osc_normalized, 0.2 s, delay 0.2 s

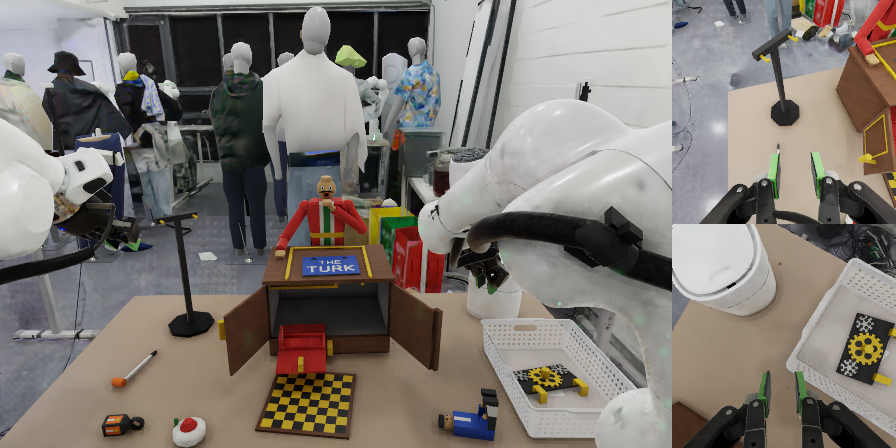R 562 -358 172, 28 -27 -92, -84 -54 -9, 29. L 435 378 332, 71 -13 -69, -18 -98 0, 33. Camera -309 -22 623, 94 0 -33, 0 -100 -1

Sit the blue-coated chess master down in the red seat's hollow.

[-0.269, 0.105, -0.070, 0.103, 0.044, -0.209, -0.50, 0.000, 0.000, 0.000, 0.000, 0.000, 0.000, 0.22]
